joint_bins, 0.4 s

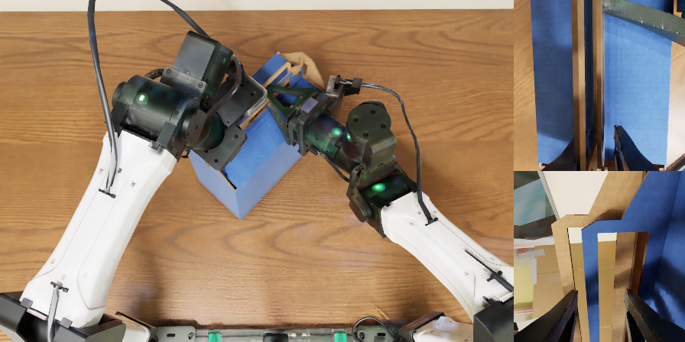R joints 27 85 49 28 -22 88, 389 9 257, 66 74 -15, -12 -10 -99, 36. L joints -25 94 102 -77 7 18, 319 85 253, 26 -24 -93, -68 -73 0, 21. Camera 53 36 883, 32 0 -95, 0 -100 0

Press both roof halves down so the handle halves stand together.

128 128 128 129 129 128 101 128 128 128 128 128 128 58
